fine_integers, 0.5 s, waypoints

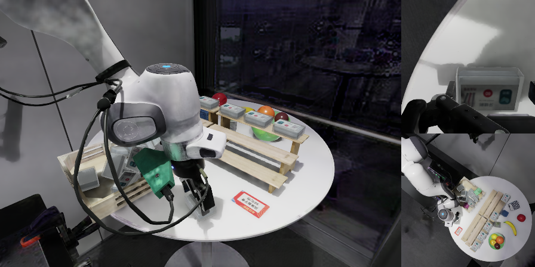R 472 -178 24, 12 -4 -99, 24 97 -1, 83. Camera 200 -490 453, 60 64 -49, 73 -69 -1
47184,-17800,2432,3577,29944,-324,8336

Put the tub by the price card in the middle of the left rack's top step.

48099,-18307,1109,3512,29973,-180,8376
